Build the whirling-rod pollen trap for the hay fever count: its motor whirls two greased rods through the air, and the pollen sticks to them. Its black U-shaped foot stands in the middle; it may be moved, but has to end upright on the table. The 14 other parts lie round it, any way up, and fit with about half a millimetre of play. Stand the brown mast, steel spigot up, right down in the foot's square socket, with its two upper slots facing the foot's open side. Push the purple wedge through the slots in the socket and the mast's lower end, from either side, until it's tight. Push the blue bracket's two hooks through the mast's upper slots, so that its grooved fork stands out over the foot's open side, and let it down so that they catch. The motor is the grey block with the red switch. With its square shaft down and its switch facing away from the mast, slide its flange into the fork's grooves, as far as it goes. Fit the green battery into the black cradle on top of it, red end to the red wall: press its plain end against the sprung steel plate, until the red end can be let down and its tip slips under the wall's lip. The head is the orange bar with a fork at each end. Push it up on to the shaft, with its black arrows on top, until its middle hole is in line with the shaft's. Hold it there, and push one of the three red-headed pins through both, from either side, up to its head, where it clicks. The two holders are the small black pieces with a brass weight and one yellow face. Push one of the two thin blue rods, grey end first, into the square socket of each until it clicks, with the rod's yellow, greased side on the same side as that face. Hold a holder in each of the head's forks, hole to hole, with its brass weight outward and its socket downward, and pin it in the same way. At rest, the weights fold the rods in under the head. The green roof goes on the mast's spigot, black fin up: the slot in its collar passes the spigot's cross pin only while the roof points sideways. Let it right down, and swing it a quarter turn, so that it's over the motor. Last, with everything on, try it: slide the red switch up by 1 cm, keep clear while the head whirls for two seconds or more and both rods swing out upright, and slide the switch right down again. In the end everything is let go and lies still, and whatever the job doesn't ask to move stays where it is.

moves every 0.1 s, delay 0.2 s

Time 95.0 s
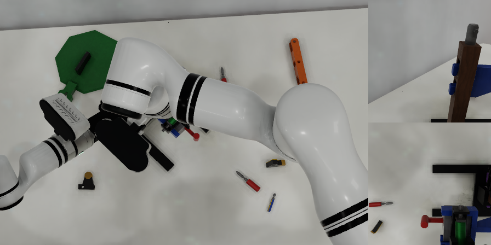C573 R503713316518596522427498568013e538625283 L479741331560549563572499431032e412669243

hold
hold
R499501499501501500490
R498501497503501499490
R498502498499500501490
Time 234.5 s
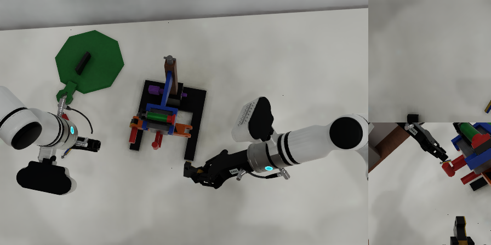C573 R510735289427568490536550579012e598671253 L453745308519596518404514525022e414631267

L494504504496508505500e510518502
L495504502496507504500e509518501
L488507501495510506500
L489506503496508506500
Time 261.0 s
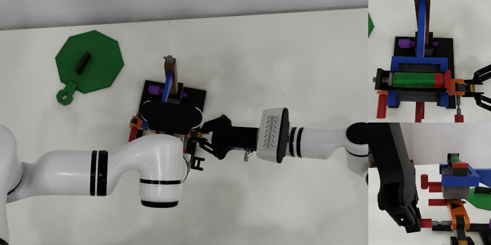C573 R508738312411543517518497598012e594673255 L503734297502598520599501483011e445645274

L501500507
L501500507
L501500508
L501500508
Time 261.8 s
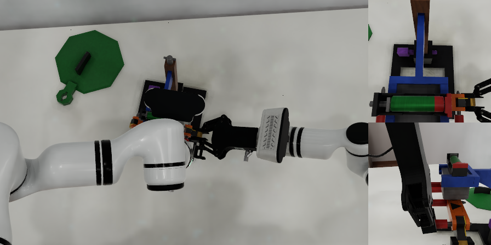C573 R508738312411543517518497598012e594673255 L505734303503598520598501483011e447644274

hold
hold
hold
hold
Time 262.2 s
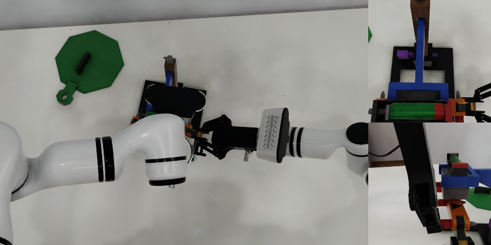C573 R508738312411543517518497598012e594673255 L505734304503598520599501483011e447644274

R500500500500500500514 L500500501
R500500500500500500508 L500500500
R507496499500500500506
R515493499
R520493498 L501500499500500500514
R520493498 L501500499500500500510
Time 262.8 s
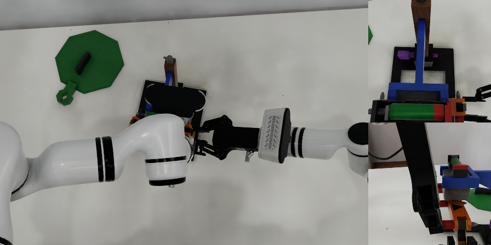C573 R510737311411543517517498598020e595672254 L505734304502598520599501483011e447644274

R512496500 L500492498499500500507
R505499502 L500484495
L499480496
L499481496
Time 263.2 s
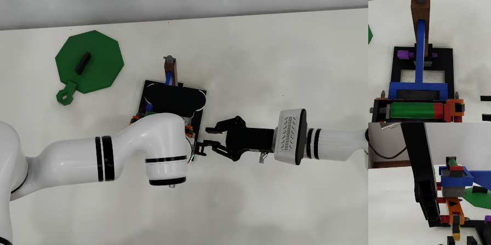C573 R515735310411543517517498598020e600671253 L505732304503598520599501483020e447643275

L495496486502500500507
L492511476504501499507
L487521469503501500505
L487521472502500500500
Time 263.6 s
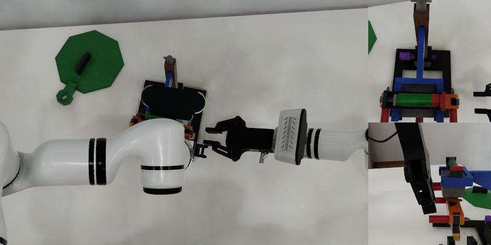C573 R515735310411543517517498598020e600671253 L504727300503597522599501483024e445641275

L488520472502501499500
L484520476502501499500
L479522478502500499500
L479522481503500499500
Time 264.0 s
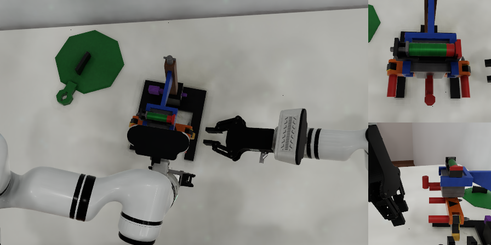C573 R515735310411543517518498598020e600671253 L498736289504596527598501482026e440648272

L475520490503500499500
L471518499503500499500
L468516504503499499500e464517475
L470512510504499499500e462516472
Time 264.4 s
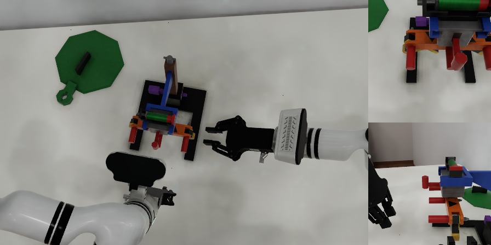C573 R515735310411543517518498598020e600671253 L489744284505595531598501481026e431654267

L469511515504498499500
L469510519504499499500
L470507523506500499500e470505472
L471504526509500499500e471510466
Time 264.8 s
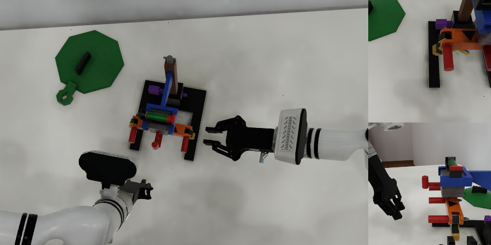C573 R515735310411543517518498598020e600671253 L477749289507593537598500481026e418658259

L471505522508498498500
L473504523506499499500
L475502528506500499500e486499483
L476501529505500499500e488501483
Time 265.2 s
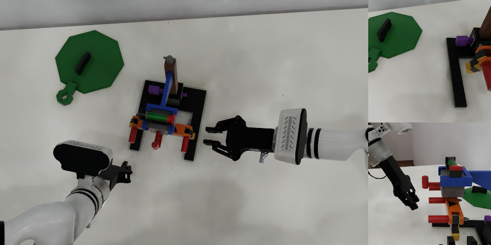C573 R515735310411543517518497598020e600671253 L467750300509588547598500480026e408659249

L476502525503499499500
L477501527503499499500
L478499529504500499500
L480497530504500499500
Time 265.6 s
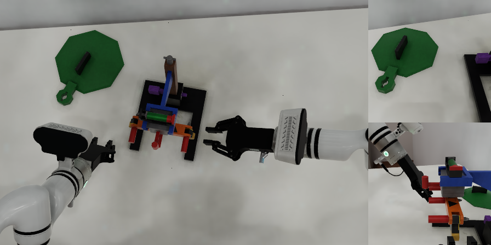C573 R515735310411543517518497598020e600671253 L458750312511584553598500480026e403658245

L481497530503500499500
L482497531503500499500
L482496531503500500500e502497506
L483496530503500500500e504498506
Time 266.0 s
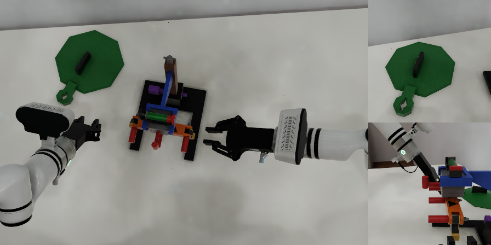C573 R515735310411543517518497598020e600671253 L450750324512581557598500480026e402655247

L486498526502499498500
L492498518
L495497515502500499500
L495497515
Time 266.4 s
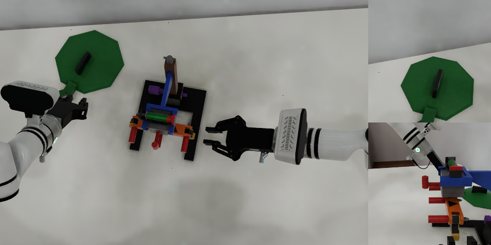C573 R515735310411543517518497598020e600671253 L443749335512579560598500480026e404653250

L493499513
L497498511501500499500
L498498509
L498500507
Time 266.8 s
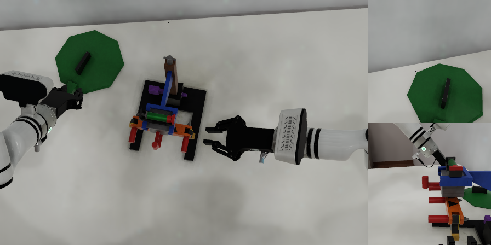C573 R515735310411543517518497598020e600671253 L441748340512578561598500480026e405652252

L498499507501500500500
L499499507
L499499506
L499499504
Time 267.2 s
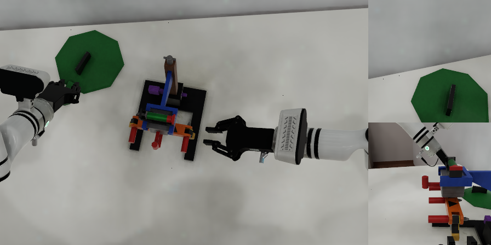C573 R515735310411543517518497598020e600671253 L439748344512577563598501480026e406652254

L500499503
hold
Le499503497
Le499504497
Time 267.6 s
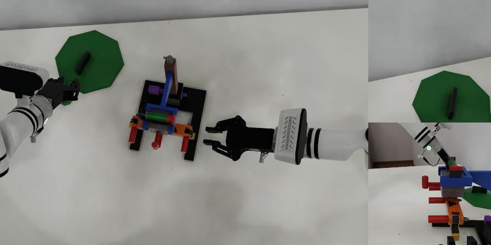C573 R515735310411543517518497598020e600671253 L438747345512577563598501480026e407651255

L500502498
hold
hold
hold
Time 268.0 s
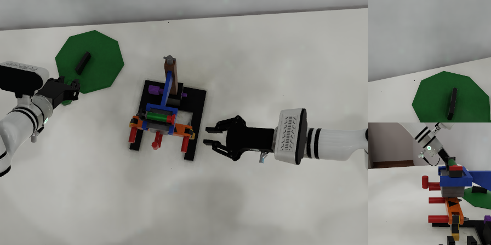C573 R515735310411543517518497598020e600671253 L439747346513577563598501480026e407652254

hold
hold
hold
hold
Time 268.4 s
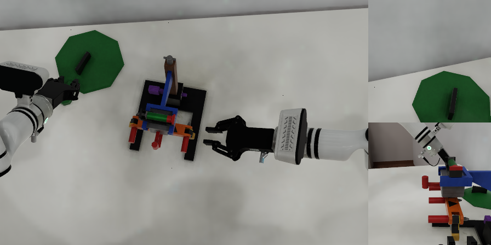C573 R515735310411543517518497598020e600671253 L438747346513577563598500480026e407652254

L502503506
L503505513
L506505518
L508504519
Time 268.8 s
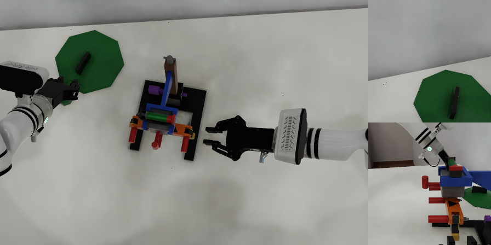C573 R515735310411543517518497598020e600671253 L438749347512577562598501480026e409653256

L508505517
L508505514
L508505511
L507504509
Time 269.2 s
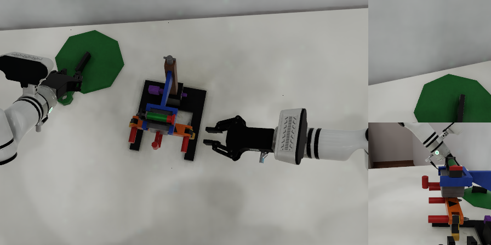C573 R515735310411543517518497598020e600671253 L439752353512577562598501481026e417653262

L506503507
L504505505
L503504503
L504505503
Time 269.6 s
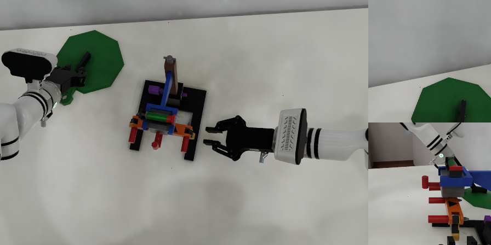C573 R515735310411543517518497598020e600671253 L440754356512577563598500482026e423656264

L504505504
L504504503
L505502501500502499474
L503500501500501500474
